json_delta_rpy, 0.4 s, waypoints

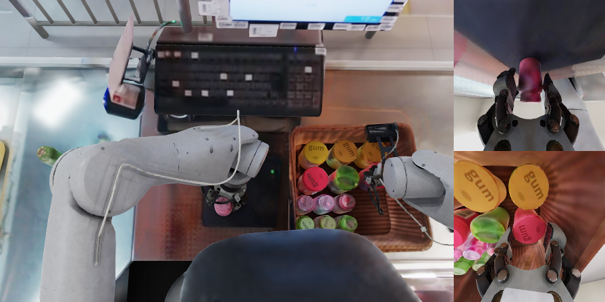R 345 -365 111, 22 -17 -96, -2 -99 17, 64. L 298 35 46, -31 16 -94, -46 -89 0, 51. Camera 184 34 964, 27 -1 -96, -4 -100 0

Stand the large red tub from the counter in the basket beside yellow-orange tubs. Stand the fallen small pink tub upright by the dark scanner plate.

{"right": {"position": {"x": -3.1, "y": -1.3, "z": -18.1}, "rotation": {"roll": -0.1, "pitch": 0.9, "yaw": -0.1}, "grip": 0.38}, "left": {"position": {"x": 0.2, "y": 0.8, "z": -2.1}, "rotation": {"roll": 0.1, "pitch": -0.1, "yaw": 0.0}, "grip": 0.24}}
